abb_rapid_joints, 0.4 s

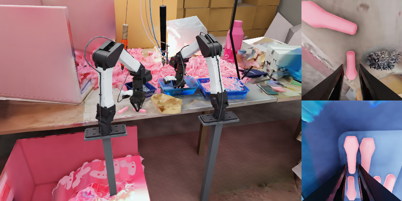R joints 19 113 74 -49 -7 -70, 333 -170 20, -1 14 -99, 100 0 -1, 27. L joints -48 96 52 -47 0 -108, 176 113 19, 0 0 -100, 86 -50 0, 36. Camera -950 274 727, 85 -18 -50, -20 -98 0
T_ROB_R: MoveAbsJ [19.2,112.9,74.4,-49.3,-7.4,-70.2], vmax, fine, tool0;
T_ROB_R: g_MoveTo 27.2;
T_ROB_L: MoveAbsJ [-48.0,95.7,52.2,-47.1,-0.1,-107.9], vmax, fine, tool0;
T_ROB_L: g_MoveTo 36.1;

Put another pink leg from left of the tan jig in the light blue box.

T_ROB_R: MoveAbsJ [18.9,109.3,73.5,-48.9,-7.6,-70.1], vmax, fine, tool0;
T_ROB_R: g_MoveTo 22.7;
T_ROB_L: MoveAbsJ [-47.7,86.9,49.7,-49.3,-0.3,-103.2], vmax, fine, tool0;
T_ROB_L: g_MoveTo 36.7;
